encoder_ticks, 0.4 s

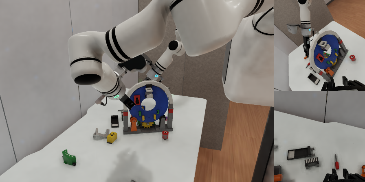R joints 77 81 -20 82 -1 -27 317, 475 -168 81, 57 18 -80, 32 -95 1, 20. L joints -40 -62 -35 -55 -158 70 -33, 363 173 228, 9 -80 -59, -82 28 -49, 25. Camera 117 763 515, 32 -88 -37, -94 -34 0
2925,2967,1818,2985,2038,1744,5650,20,1590,1342,1645,1426,250,2840,1671,25

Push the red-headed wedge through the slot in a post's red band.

2846,3001,1865,2894,1985,1768,5638,19,1590,1342,1645,1426,250,2840,1671,24
